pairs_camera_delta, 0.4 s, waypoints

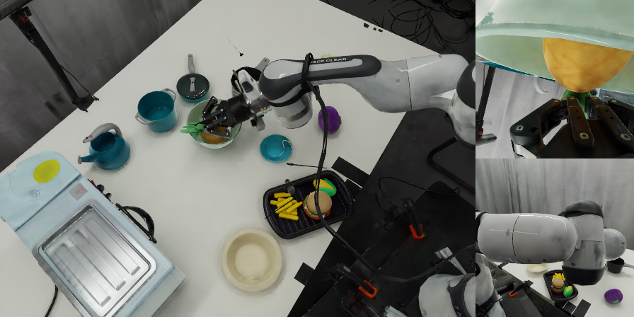R -115 -88 923, -89 39 23, 34 91 -22, 12. Camera 890, 0 -45 -89

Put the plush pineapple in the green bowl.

position x=+2 y=+0 z=+2 rotation rx=+0.3 ry=+0.6 rz=+0.1 grip=-12
